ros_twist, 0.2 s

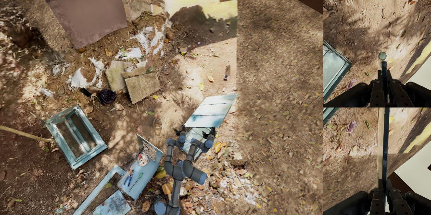R -100 -815 649, 5 -87 -48, 68 -33 66, 7. L 224 -742 368, 22 -75 -62, 65 -35 67, 7. Camera 129 15 2518, 22 -35 -91, -85 -53 0

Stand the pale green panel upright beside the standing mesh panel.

right_twist: {linear: {x: 0.039, y: -0.020, z: 0.038}, angular: {x: 0.00, y: 0.15, z: 0.06}}
right_gripper: {position: 0.000}
left_twist: {linear: {x: -0.016, y: 0.009, z: -0.015}, angular: {x: -0.03, y: 0.16, z: 0.07}}
left_gripper: {position: 0.000}
